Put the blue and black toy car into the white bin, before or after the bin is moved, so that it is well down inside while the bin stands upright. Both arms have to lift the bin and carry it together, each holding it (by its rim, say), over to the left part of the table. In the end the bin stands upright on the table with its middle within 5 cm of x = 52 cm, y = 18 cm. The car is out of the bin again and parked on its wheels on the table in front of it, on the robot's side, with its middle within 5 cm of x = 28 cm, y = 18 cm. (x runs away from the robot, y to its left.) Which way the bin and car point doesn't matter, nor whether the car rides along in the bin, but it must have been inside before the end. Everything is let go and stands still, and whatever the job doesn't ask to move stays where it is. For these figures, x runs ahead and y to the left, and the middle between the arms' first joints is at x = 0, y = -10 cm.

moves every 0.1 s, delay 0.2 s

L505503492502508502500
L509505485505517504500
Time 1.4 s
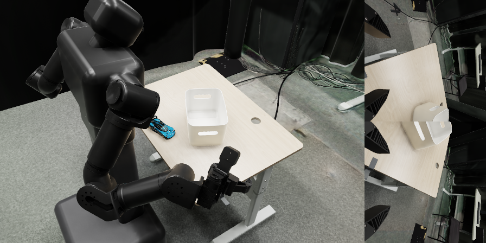C544 R552727422546557568582502442095e440706389 L438726606581556515519499402095e358706521

L513510476507527506500
L515513471509533507500e477477534
L516514468510536508500e481477541
L515515467510537508500
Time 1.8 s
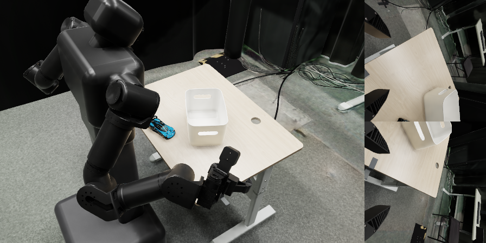C544 R552727422546557568582502442095e440706389 L444728598579561493483511402095e353701529

L515514469511538506500
L515513470511538505500
L515511471512537505500
L515511471512538504500
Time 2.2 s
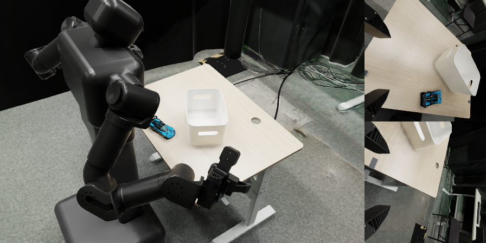C544 R552727422546557568582502442095e440706389 L450733585561571465434521428095e351694546

L514511471512538502500
L513511472512538502500
L513510472512538501500e527476553
L513510473512538500500e533473553
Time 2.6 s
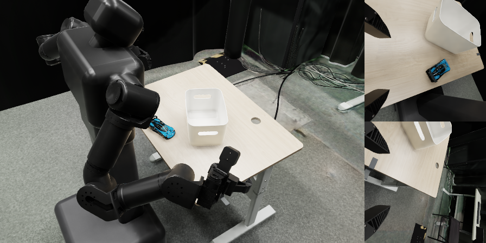C544 R552727422546557568582502442095e440706389 L456737571532582452405527484095e360687569

L512511473512538499500
L513510473512538498500
L513508473512538497500
L515507473512539496500
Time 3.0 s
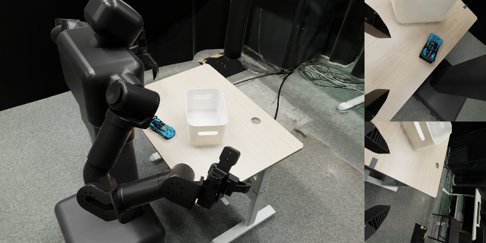C544 R552727422546557568582502442095e440706389 L460742562510589455410527533095e373684582

L518507471510539494500
L519507470509538494500e554518503
L517508470509538493500e553510503
L515508472510539493500
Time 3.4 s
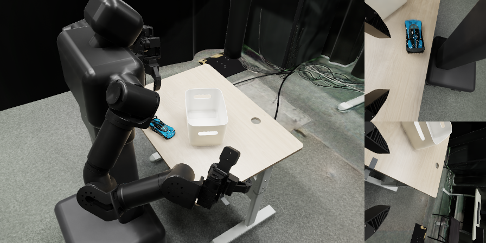C544 R552727422546557568582502442095e440706389 L465745550494595469443523579095e393692584

L515509469508539493500
L515509468507539492500
L514510469507539492500
L514510468507539491500
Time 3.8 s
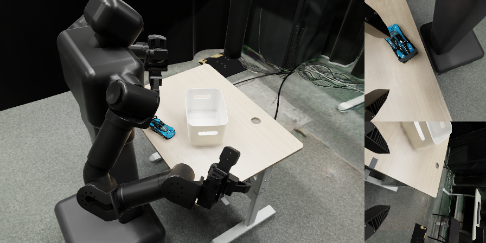C544 R552727422546557568582502442095e440706389 L470749538492599485496515599095e414696583

L513510469506537491500
L512509469505535492500e546494485
L510507475504527494500e537493487
L508505482503521495500
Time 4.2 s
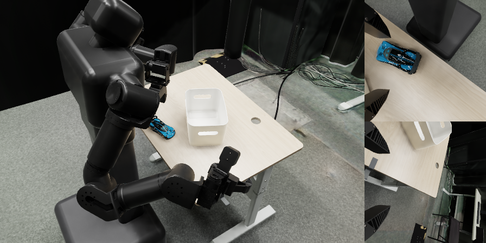C544 R552727422546557568582502442095e440706389 L475753525499600495548504587095e431695579

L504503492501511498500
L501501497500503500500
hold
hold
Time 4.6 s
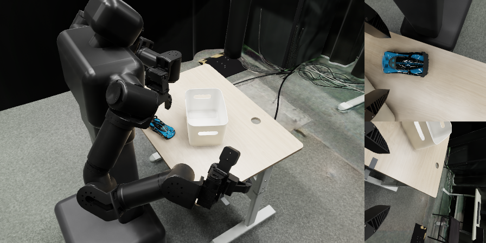C544 R552727422546557568582502442095e440706389 L477755520503600498563500577095e439694575

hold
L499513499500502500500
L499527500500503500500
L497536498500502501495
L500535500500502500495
